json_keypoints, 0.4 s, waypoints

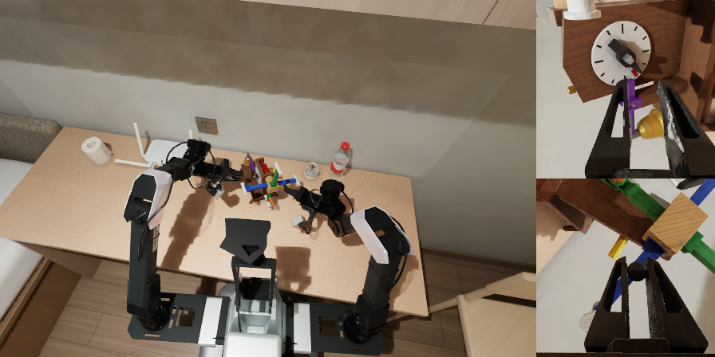R 382 -84 150, 52 80 -29, -21 45 87, 12. L 434 94 146, 17 -86 -48, -14 46 -87, 22. Camera -130 -29 989, 56 2 -83, 5 -100 2
{"right": {"points": [319.5, -180.6, 185.3, 385.5, -91.7, 136.3, 378.8, -77.1, 164.4]}, "left": {"points": [413.7, 196.9, 204.4, 431.2, 103.6, 128.2, 437.2, 84.2, 164.7]}}

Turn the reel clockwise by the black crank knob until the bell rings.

{"right": {"points": [308.3, -151.6, 150.3, 372.0, -59.9, 105.2, 368.1, -50.7, 122.5]}, "left": {"points": [413.7, 196.9, 204.4, 431.2, 103.6, 128.1, 437.3, 84.2, 164.7]}}
